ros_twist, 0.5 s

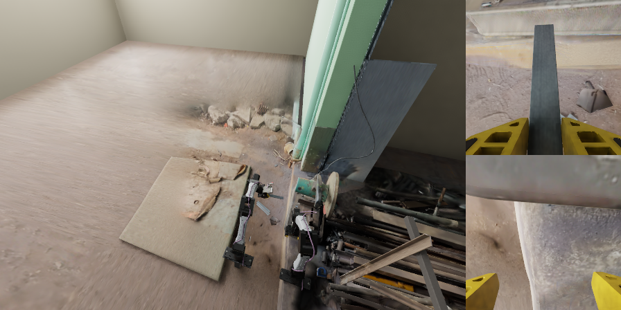R 252 -131 215, -8 -2 -100, 11 -99 1, 70. L 510 126 278, 30 -70 -64, -95 -20 -23, 24. Camera -610 5 1739, 68 26 -68, 36 -93 0

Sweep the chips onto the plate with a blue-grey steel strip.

right_twist: {linear: {x: 0.015, y: -0.010, z: -0.006}, angular: {x: -0.01, y: -0.02, z: -0.06}}
right_gripper: {position: 0.070}
left_twist: {linear: {x: 0.017, y: -0.115, z: -0.003}, angular: {x: 0.01, y: -0.01, z: -0.19}}
left_gripper: {position: 0.005}
